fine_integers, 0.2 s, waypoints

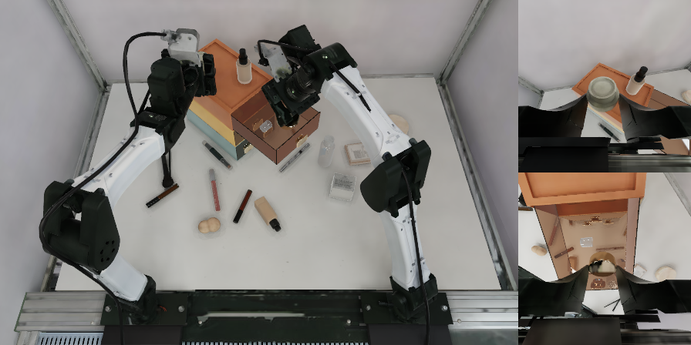R 424 -44 223, 37 34 -86, 66 -75 -1, 55. L 500 169 306, 98 -18 -12, -18 -98 -1, 60. Camera -173 7 949, 51 3 -86, 0 -100 -3
42361,-4364,22261,-26699,-10102,-7162,5477,50043,16940,30626,22627,-2200,20051,6045

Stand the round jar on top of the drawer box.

42808,-4601,20622,-27360,-9940,-6523,3968,57340,16324,27905,21946,-2726,20064,4518
